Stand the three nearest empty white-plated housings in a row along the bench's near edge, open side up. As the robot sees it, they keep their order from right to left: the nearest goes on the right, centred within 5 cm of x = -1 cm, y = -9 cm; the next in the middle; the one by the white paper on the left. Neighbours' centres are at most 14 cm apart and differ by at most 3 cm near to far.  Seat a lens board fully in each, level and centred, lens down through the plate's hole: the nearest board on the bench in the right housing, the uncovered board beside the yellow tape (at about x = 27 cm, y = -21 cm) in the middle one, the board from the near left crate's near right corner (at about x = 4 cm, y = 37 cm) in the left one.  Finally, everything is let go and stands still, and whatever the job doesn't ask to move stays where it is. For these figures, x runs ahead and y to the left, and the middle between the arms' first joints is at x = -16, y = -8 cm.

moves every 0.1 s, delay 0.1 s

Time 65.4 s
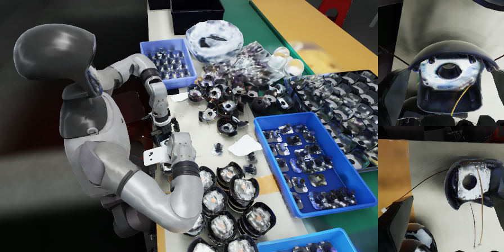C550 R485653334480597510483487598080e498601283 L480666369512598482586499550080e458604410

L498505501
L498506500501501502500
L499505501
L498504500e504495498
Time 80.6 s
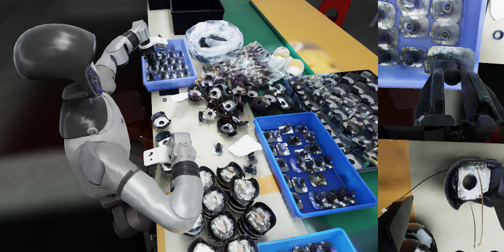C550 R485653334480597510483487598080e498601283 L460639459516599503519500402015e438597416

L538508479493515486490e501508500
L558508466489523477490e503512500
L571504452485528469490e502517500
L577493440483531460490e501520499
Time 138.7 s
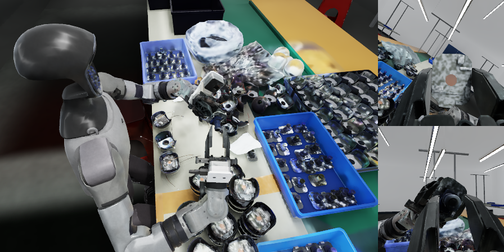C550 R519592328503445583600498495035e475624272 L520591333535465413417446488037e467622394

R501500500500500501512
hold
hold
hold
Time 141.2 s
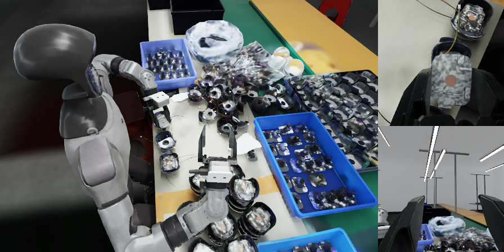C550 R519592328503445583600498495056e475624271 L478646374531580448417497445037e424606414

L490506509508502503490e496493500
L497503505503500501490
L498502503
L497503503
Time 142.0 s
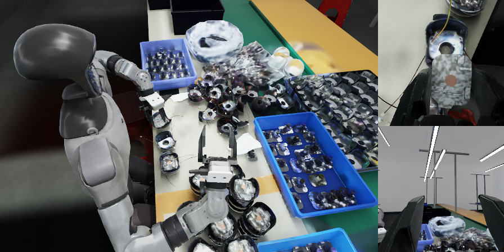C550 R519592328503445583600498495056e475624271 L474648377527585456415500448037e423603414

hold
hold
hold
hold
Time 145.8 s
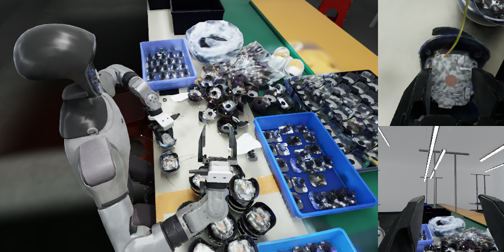C550 R519592328503445583600498495056e475624271 L481663369529586458417501444037e436616413

L498501496e502497501
L497501497
L496502497
L497501497
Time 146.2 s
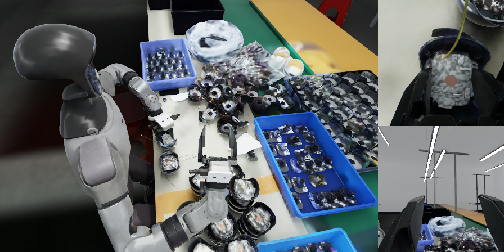C550 R519592328503445583600498495056e475624271 L481663368529586458417501445037e436615413

L497501497
L497501498
L498501499
L498501499
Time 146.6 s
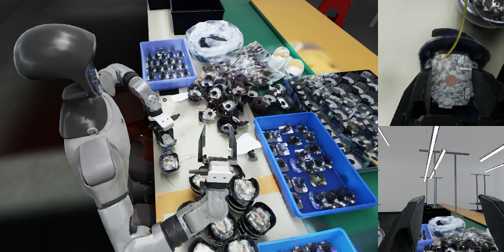C550 R519592328503445583600498495056e475624271 L481663368530586458417501444037e436615413

L498501499
L498501499
hold
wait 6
L498501500500500501514
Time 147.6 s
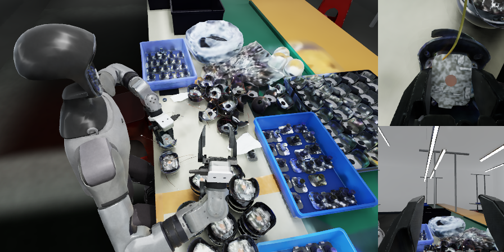C550 R519592328503445583600498495056e475624271 L481663368530586458417502444037e436615413

L498500500500500501508
hold
L504497500
L504497500
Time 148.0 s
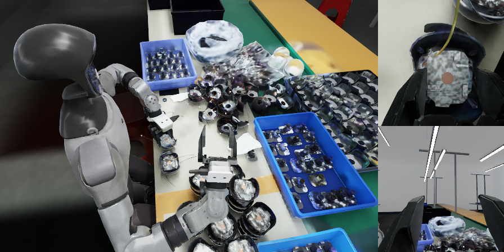C550 R519592328503445583600498495056e475624271 L480664368527586458417499445045e436615413

L504498500
L503498500
L501493501500500499512
L500488502500500500512
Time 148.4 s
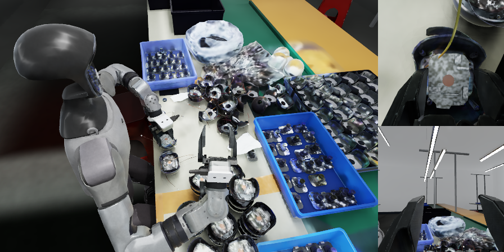C550 R519592328503445583600498495056e475624271 L480663368528586457417500445047e436615413

L499484502500500500507
L498483502
L498488502
L498488502500500501522
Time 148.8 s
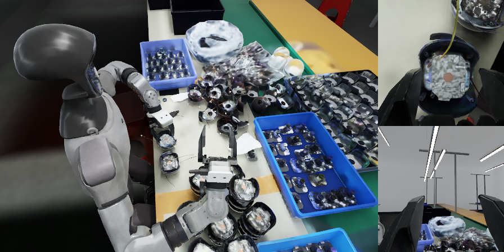C550 R519592328503445583600498495056e475624271 L480658368528586457416500445056e436613414

L499487502500500501522
L498484503500500501513
L498483502
L498487502
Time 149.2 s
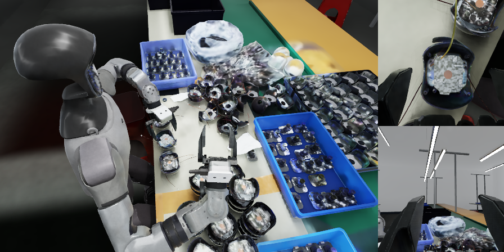C550 R519592328503445583600498495056e475624271 L480653369529586457416500445078e437610415

L499492501
L499496502
L500497502e500493501
L500499502e499493501
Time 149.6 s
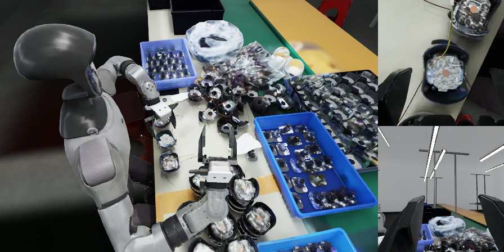C550 R519592328503445583600498495056e475624271 L480650369528586456416500446078e437608415

hold
hold
hold
L500501502
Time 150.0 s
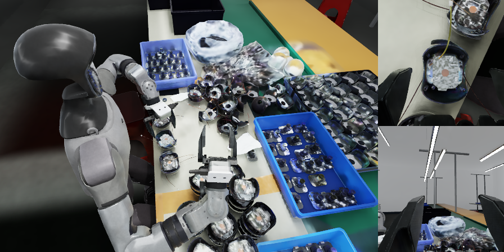C550 R519592328503445583600498495056e475624271 L479650368528586456416499446078e437607415

L501500502
hold
hold
hold
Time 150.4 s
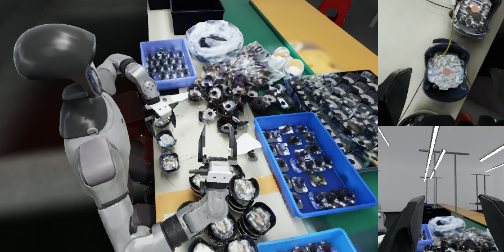C550 R519592328503445583600498495056e475624271 L480650369528586457416499445078e437606415

hold
hold
hold
hold
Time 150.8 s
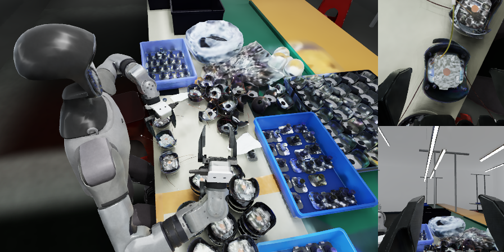C550 R519592328503445583600498495056e475624271 L480650369528586457416499445078e437606415

hold
hold
hold
hold
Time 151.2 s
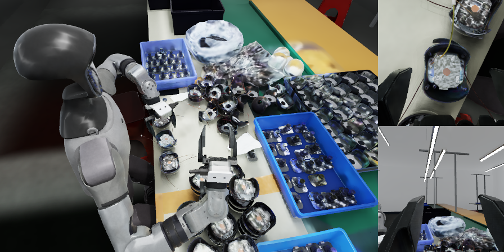C550 R519592328503445583600498495056e475624271 L480650369528586457416499445078e437606415

hold
hold
hold
hold
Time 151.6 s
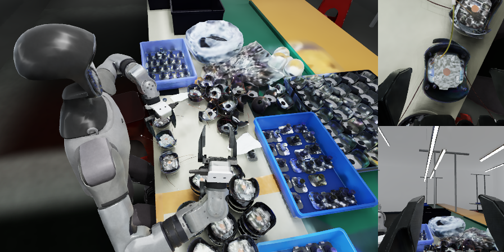C550 R519592328503445583600498495056e475624271 L480650369528586457416499445078e437606415

done
